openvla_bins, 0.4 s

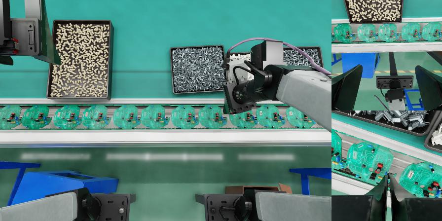R 198 -4 572, -23 7 97, 94 -22 24, 4. L -245 -97 316, 1 -6 100, 100 1 -1, 87. Camera 558, 0 -41 -91

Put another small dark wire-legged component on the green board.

127 130 131 128 128 128 4 128 128 128 128 128 128 255
